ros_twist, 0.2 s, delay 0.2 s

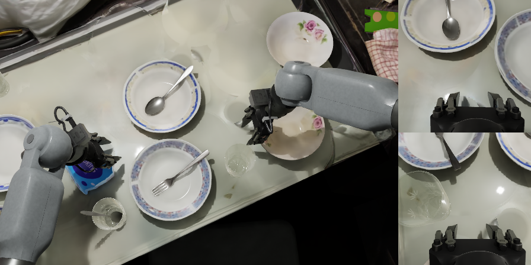R 485 -67 46, -10 28 -95, 99 14 -6, 57. L 471 309 41, 21 -36 -91, -86 -50 0, 56. Camera 137 96 1249, 29 -2 -96, -8 -100 0

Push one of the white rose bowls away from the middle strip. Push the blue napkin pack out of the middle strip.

right_twist: {linear: {x: 0.003, y: -0.027, z: 0.000}, angular: {x: 0.00, y: 0.00, z: 0.00}}
right_gripper: {position: 0.056}
left_twist: {linear: {x: -0.008, y: 0.013, z: -0.002}, angular: {x: 0.00, y: 0.00, z: 0.00}}
left_gripper: {position: 0.055}
